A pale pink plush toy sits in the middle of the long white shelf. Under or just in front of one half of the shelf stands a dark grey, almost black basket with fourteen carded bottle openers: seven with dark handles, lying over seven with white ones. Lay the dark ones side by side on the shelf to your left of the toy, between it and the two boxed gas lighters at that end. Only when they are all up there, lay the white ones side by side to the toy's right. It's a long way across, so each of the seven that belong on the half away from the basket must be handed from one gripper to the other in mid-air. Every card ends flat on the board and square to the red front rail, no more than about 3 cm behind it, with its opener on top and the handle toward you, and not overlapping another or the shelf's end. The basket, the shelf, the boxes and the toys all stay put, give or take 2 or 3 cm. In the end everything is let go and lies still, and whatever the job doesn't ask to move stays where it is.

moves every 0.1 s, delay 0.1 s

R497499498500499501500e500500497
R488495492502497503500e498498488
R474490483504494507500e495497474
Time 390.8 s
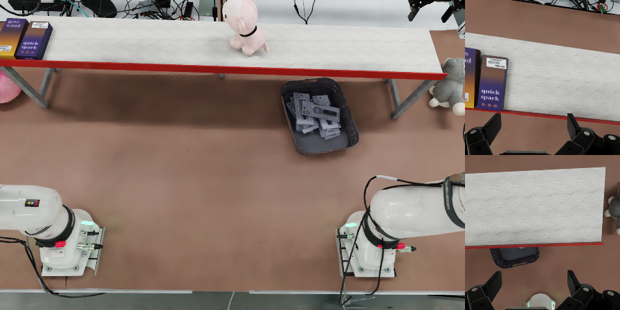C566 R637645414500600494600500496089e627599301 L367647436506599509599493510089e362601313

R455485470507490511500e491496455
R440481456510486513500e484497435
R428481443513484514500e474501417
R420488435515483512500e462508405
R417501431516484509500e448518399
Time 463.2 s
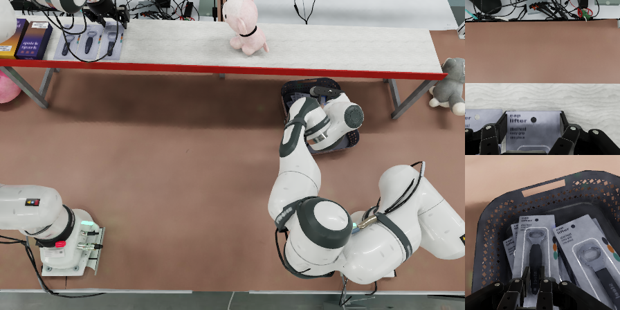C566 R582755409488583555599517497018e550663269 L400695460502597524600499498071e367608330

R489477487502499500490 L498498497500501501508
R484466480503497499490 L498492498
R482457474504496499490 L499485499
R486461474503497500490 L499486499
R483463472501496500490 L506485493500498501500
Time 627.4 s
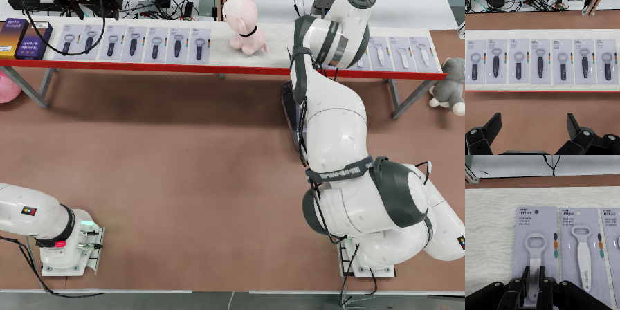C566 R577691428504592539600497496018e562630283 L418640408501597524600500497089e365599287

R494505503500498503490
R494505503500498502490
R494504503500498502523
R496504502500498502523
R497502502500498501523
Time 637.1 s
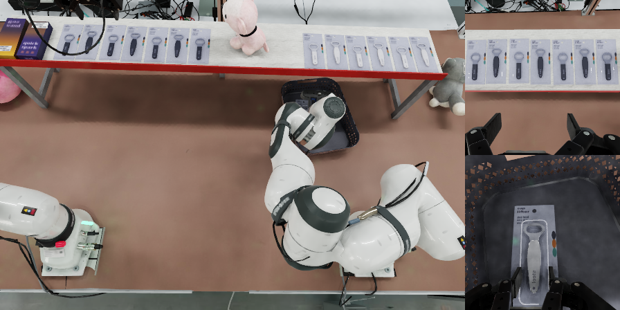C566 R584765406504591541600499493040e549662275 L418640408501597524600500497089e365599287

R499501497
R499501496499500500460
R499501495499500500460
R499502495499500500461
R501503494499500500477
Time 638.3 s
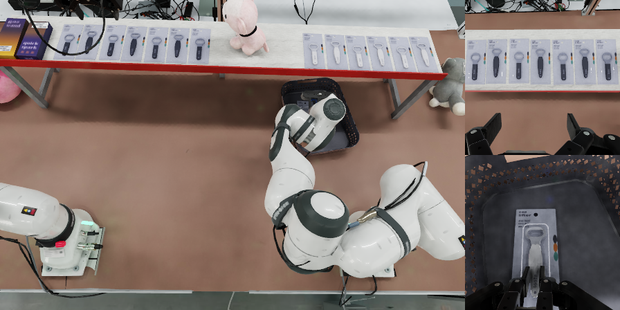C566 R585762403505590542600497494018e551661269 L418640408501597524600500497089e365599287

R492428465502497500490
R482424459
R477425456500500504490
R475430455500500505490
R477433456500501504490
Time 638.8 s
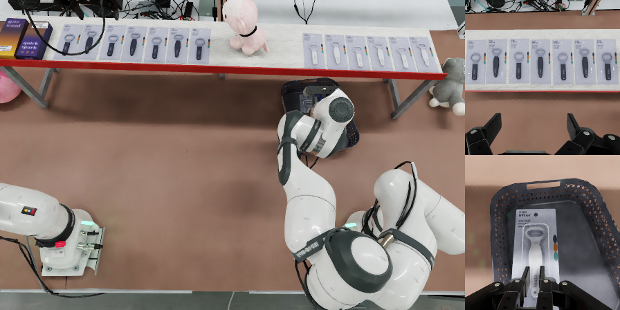C566 R579736392505588547600495498018e564654248 L418640408501597524600500497089e365599287

R479434458501501503490
R480433461502502502490
R482429466505502501490e546532449
R485425471508502500490e540542455
R488420486512503499490
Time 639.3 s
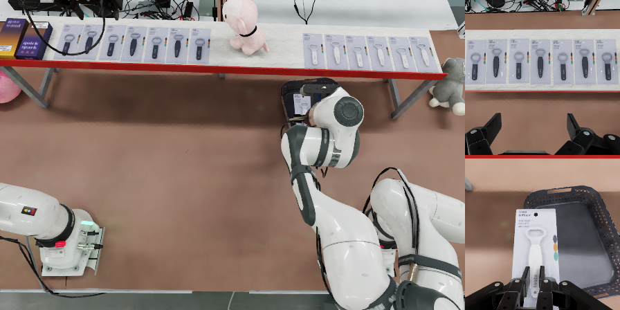C566 R568713377500588548600499501018e582653229 L418640408501597524600500497089e365599287

R490417500514503499490
R492429520511504499490e487506506
R493441535506505499490e469484526
R496458546500506499490
R497469554496506499490
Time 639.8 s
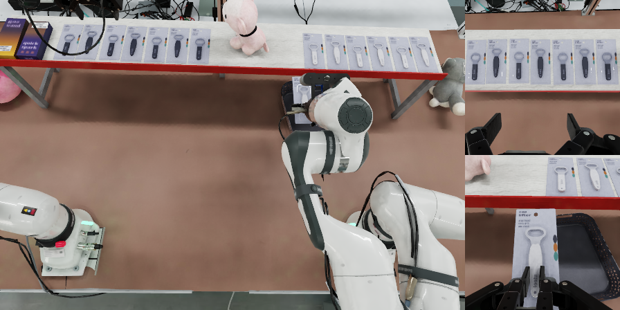C566 R562690381502580560600499499018e582658227 L418640408501597524600500497089e365599287

R497476557493505500490
R496480557492503500490
R494483556491501500490
R493484554491500501490
R493484553491499501490
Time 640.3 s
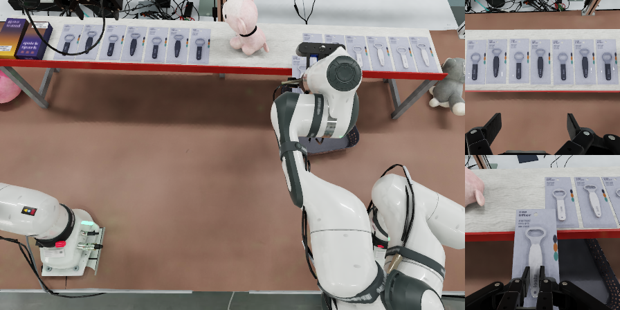C566 R560687397504584555600498495018e570648242 L418640408501597524600500497089e365599287

R494483553491499501490
R495483554492499501490
R496483555492499502490
R499484543494499501490
R500485541495499501490
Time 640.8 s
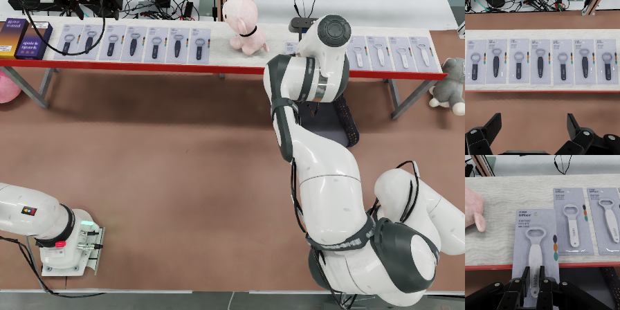C566 R557686412504588547600498496018e564638261 L418640408501597524600500497089e365599287

R501485537495499501490
R501485535496499501490
R503485529497499501490
R505485527
R506487525498499501490
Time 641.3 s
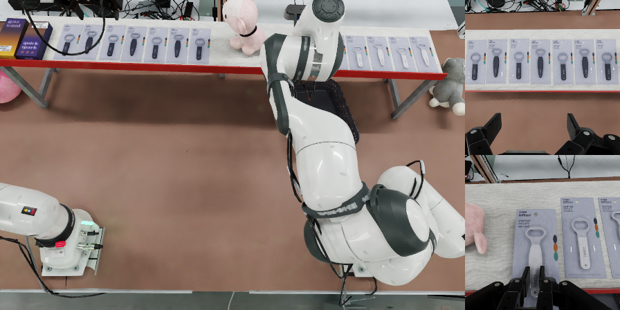C566 R555687420503590543600499496018e562634272 L418640408501597524600500497089e365599287

R506487523
R507487523
R507486522499500500490
R508486522
R508485522499500501490
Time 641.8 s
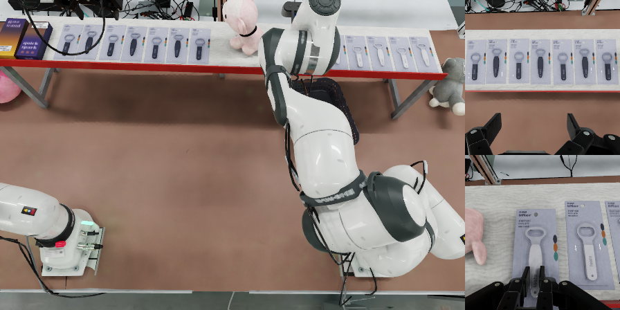C566 R553689424503591541600499497018e562633277 L418640408501597524600500497089e365599287

R508486520
R509485518
R509485515
R509484513
R509484512
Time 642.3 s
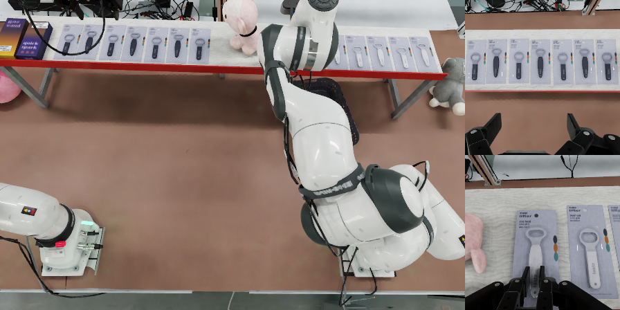C566 R553689426502591541600499497018e562632280 L418640408501597524600500497089e365599287

R509484511
R508485511
R506488508
R503491504
R501496500
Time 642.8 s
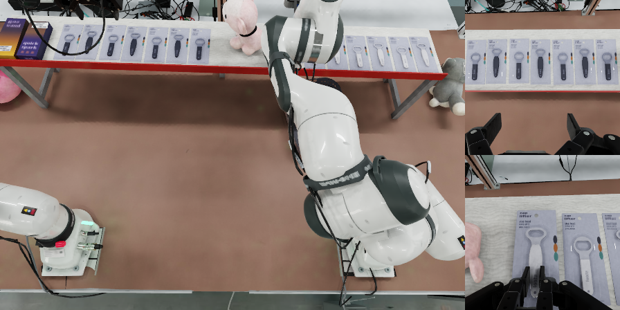C566 R556685430501591540600500496018e563629283 L418640408501597524600500497089e365599287

R499499497
R499502496
R499502496
R500502497
R502502498
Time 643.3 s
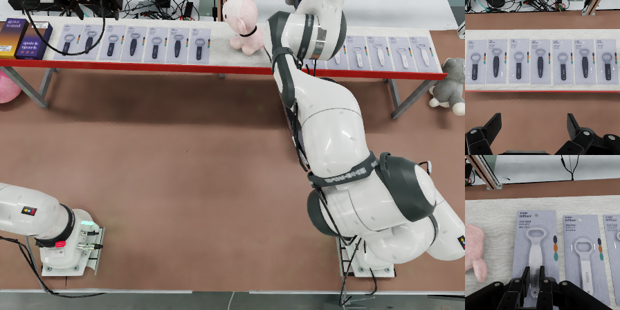C566 R555685429500592540600501497018e564628283 L418640408501597524600500497089e365599287

R503502499
R505502500
R505502500
R504501500
R503500500
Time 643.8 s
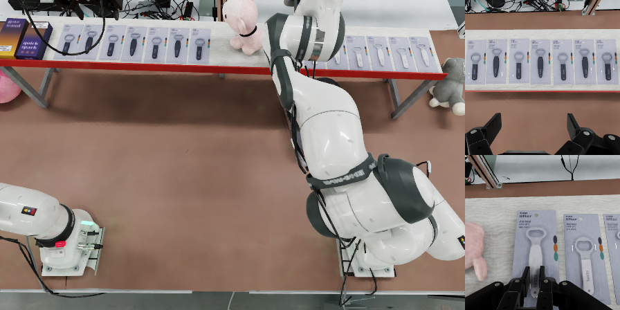C566 R555685429502592540600500497018e564629283 L418640408501597524600500497089e365599287

hold
hold
hold
hold
R498500500
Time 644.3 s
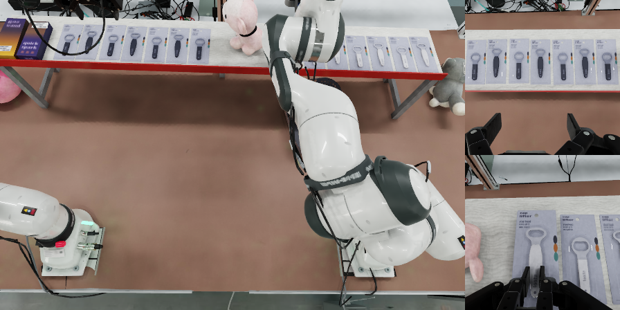C566 R556685429503591541600499496018e563630282 L418640408501597524600500497089e365599287

R498501500
R498501500
R497508502501499501490
R497516504503499501490
R497520505503499501490
R497523506504499501490
R498517505503499501490
R499511505
R498505505
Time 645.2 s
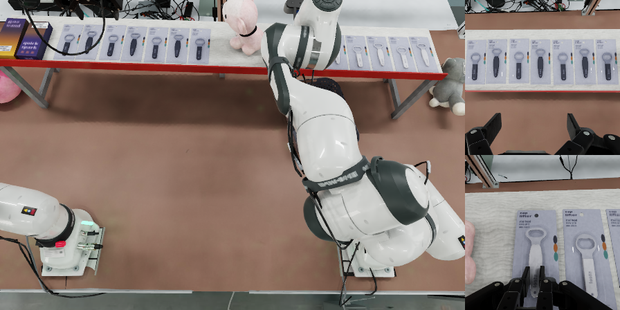C566 R556692429502591542600500497018e563630282 L418640408501597524600500497089e365599287

R497503505
R496502505
R496503505
R497503505
R497503505
R497503505502499500523
R497502505502499500523
R497502504502499500523
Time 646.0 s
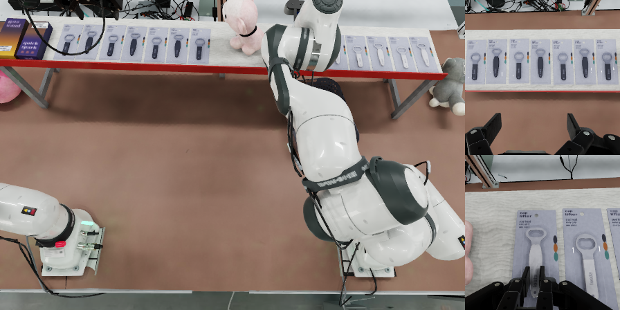C566 R556692430501591542600500497026e563630282 L418640408501597524600500497089e365599287

R499502503501500500514
R500494501
R501486499
R511473494
R520462488498500500500
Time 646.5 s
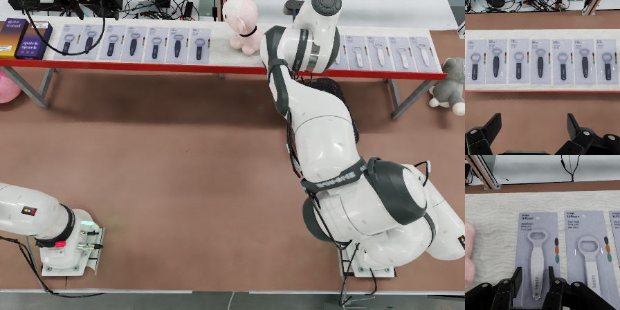C566 R556690431501590544600500497040e563630281 L418640408501597524600500497089e365599287

R536453478495500500500
R549451470492500499500
R559451466491500499500
R563455464490500499500
R563458463489500500500
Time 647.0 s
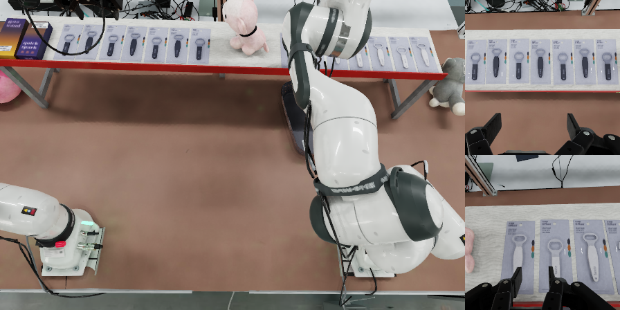C566 R574669423501591542600500497040e567626277 L418640408501597524600500497089e365599287

R563460464488500500500
R563461465488500500500
R563461466488500501500
R562460468488500501500
R562459469488499501500e529472513
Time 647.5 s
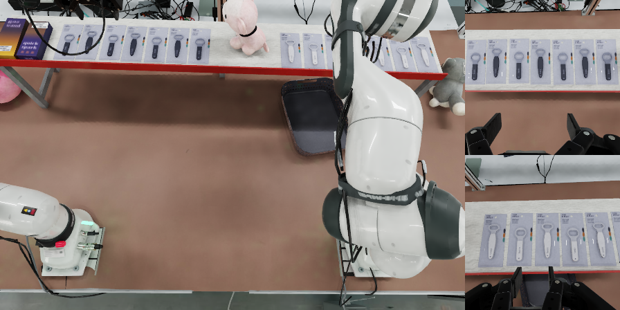C566 R594653412502593536600499496040e572622275 L418640408501597524600500497089e365599287

R562457471487499501500
R565457472487500501500
R550470481489501501500
R534483490491501501500
R521496496492501500500
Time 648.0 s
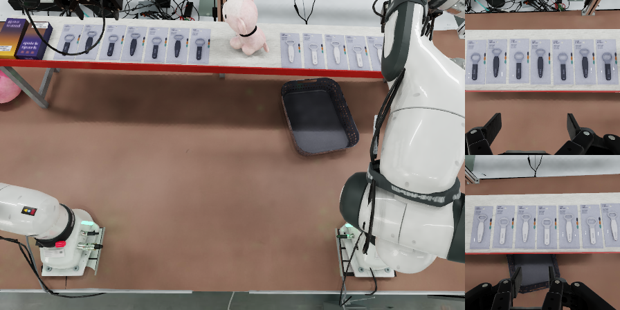C566 R611639403500595530600501498040e577617276 L418640408501597524600500497089e365599287

R514503497492501499500
R513504497492501498500
R514504497493501498500
R512502499494502499500
R510501501496502500500
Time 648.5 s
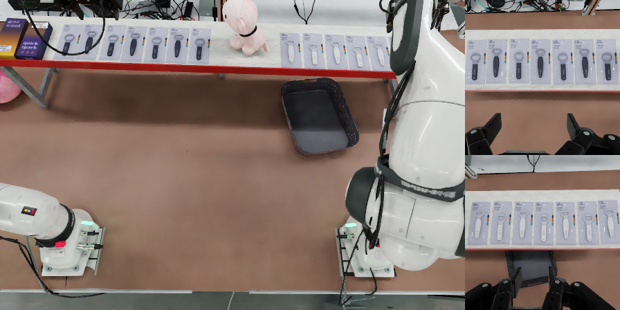C566 R613639402501597526600499498040e579615278 L418640408501597524600500497089e365599287

R506500502
R502499501
R498500500
R497500499
R497500498
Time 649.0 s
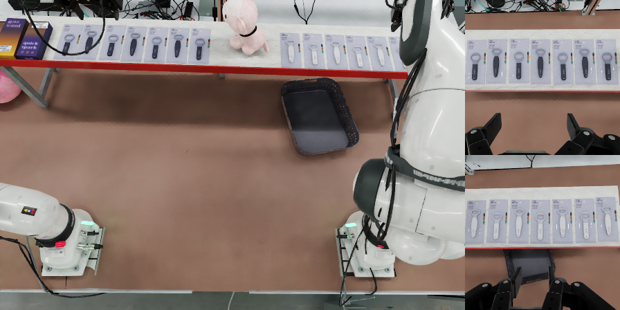C566 R615639403500597523600500498040e582613280 L418640408501597524600500497089e365599287

R498501498
R499501498
R500501497
R500501497
R500501497
R500501497
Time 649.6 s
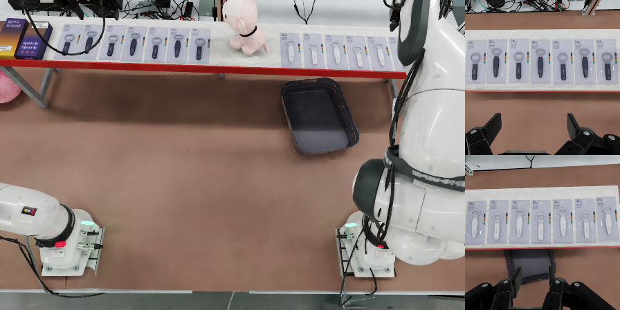C566 R614639403501597523600500497040e581613280 L418640408501597524600500497089e365599287

R501501498
R501502498
R502502498
R502502499
hold
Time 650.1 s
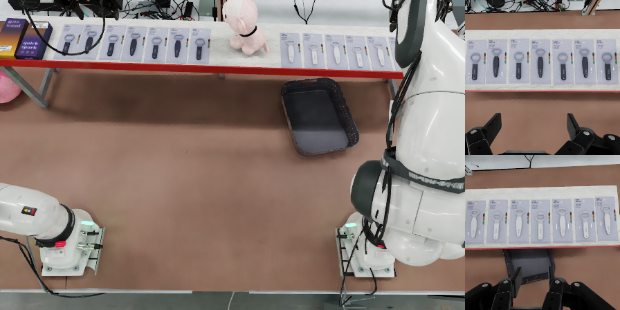C566 R614639402502597523600499496040e581613280 L418640408501597524600500497089e365599287

hold
hold
hold
hold
hold
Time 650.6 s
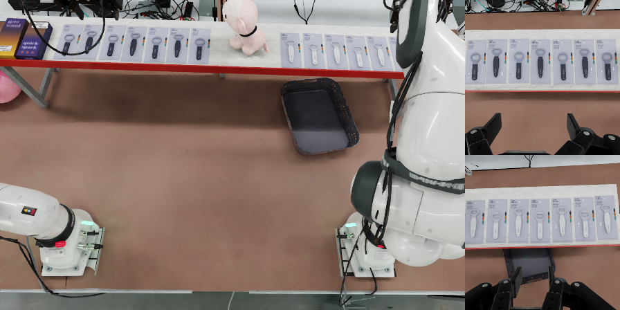C566 R614639402501597523600500496040e581613279 L418640408501597524600500497089e365599287

hold
hold
hold
hold
hold
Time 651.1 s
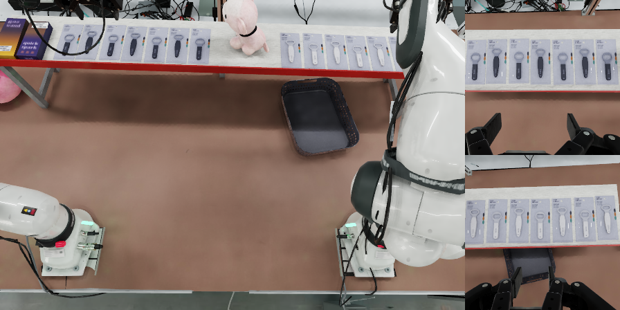C566 R614639402501597523600500496040e581613279 L418640408501597524600500497089e365599287

hold
hold
hold
hold
hold
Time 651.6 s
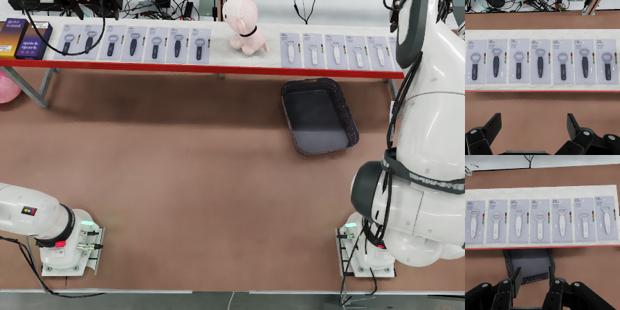C566 R614639402501597524600499496040e581613279 L418640408501597524600500497089e365599287

done
